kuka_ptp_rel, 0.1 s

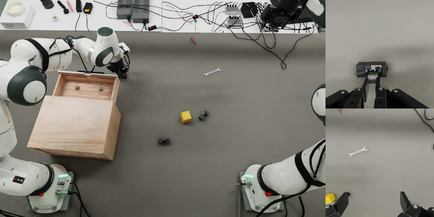R joints 12 12 -13 -82 4 92 -3, 611 -509 429, -3 3 -100, 4 -100 -3, 89. L joints -14 40 -12 -98 11 137 -26, 606 233 54, 0 -1 -100, -11 -99 1, 16. Camera -54 -17 1074, 39 -1 -92, 0 -100 1

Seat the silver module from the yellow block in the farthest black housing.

L: GRIP(0.0)
